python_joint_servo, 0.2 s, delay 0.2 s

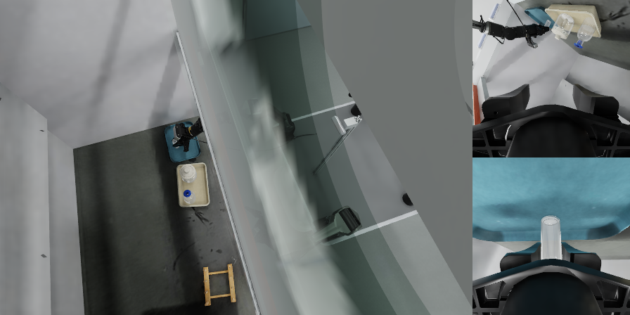R joints -6 129 -107 0 21 0, 622 -375 51, 79 -10 -60, 13 99 0, 26. L joints 8 98 -83 -82 67 66, 428 148 248, 48 -86 -20, 72 51 -47, 66. Camera 522 328 1325, -13 -37 -92, -94 33 0
right.servo_j([-0.112, 2.254, -1.859, 0.000, 0.365, 0.005])
right.gripper.move(0.026)
left.servo_j([0.138, 1.715, -1.450, -1.426, 1.170, 1.157])
left.gripper.move(0.066)

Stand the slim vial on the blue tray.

right.servo_j([-0.112, 2.256, -1.855, 0.002, 0.366, 0.004])
right.gripper.move(0.042)
